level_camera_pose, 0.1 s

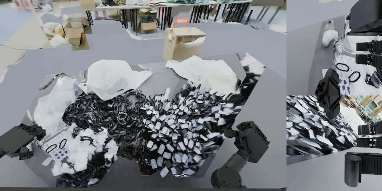R 457 610 360, -15 69 71, -99 -6 -14, 58, tips -59 -58 142, -74 -124 141, -50 -142 138, -6 -90 63. L -571 680 325, -17 98 -2, -11 0 99, 58, tips -57 78 132, -67 141 127, -45 168 130, -11 105 32. Base. Camera 831, 0 70 71, 100 0 0
R614653340485569571401494486058t500500500i500500500m500500500r500500500 L357670331483598498489500599058t500500500i500500500m500500500r500500500 B500500500

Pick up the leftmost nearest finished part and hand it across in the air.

R614653340485569571401494486060t500499500 L357670331483599498489500599060i500499500 B501501511
